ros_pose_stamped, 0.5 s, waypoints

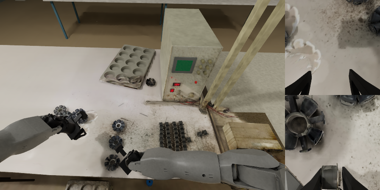R 376 140 20, 22 26 -94, 75 -67 -1, 28. L 519 410 106, 28 -25 -93, -67 -74 0, 55. Base. Camera 155 59 861, 65 0 -76, 1 -100 0
right_pose: {position: {x: 0.3760, y: 0.1396, z: 0.0200}, orientation: {x: -0.900, y: -0.402, z: -0.153, w: 0.074}}
right_gripper: {position: 0.0283}
left_pose: {position: {x: 0.5187, y: 0.4098, z: 0.1060}, orientation: {x: 0.916, y: -0.353, z: 0.178, w: 0.068}}
left_gripper: {position: 0.0545}
base: {forward: 0.0000, left: 0.0000, turn_left: 0.000}

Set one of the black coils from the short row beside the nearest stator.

right_pose: {position: {x: 0.3729, y: 0.1422, z: 0.0026}, orientation: {x: -0.900, y: -0.401, z: -0.154, w: 0.078}}
right_gripper: {position: 0.0000}
left_pose: {position: {x: 0.5187, y: 0.4100, z: 0.1060}, orientation: {x: 0.916, y: -0.353, z: 0.177, w: 0.067}}
left_gripper: {position: 0.0554}
base: {forward: 0.0000, left: 0.0000, turn_left: -0.001}
